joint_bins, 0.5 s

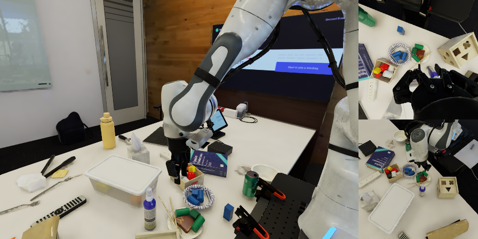R joints 12 13 4 -140 4 146 -1, 428 132 225, -14 1 -99, -20 98 4, 52. Camera 92 549 642, 61 -72 -34, -76 -65 3

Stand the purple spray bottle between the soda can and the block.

137 145 132 162 121 118 135 151
